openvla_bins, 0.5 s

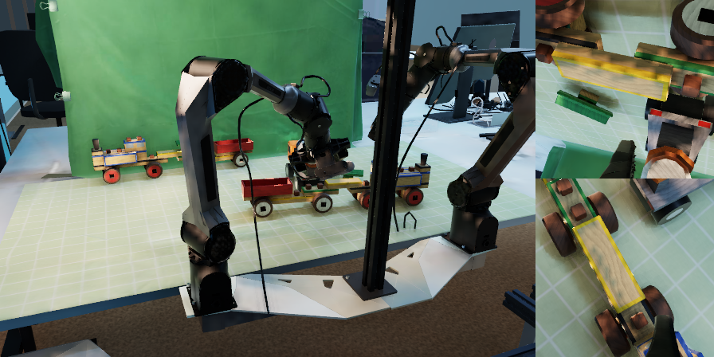R 282 -128 1136, -46 69 56, 32 -46 83, 51. L 131 -29 1073, 17 47 87, -96 29 3, 72. Camera 499, 0 -93 -36

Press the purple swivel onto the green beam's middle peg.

133 127 167 123 140 133 147 128 128 128 128 127 127 187
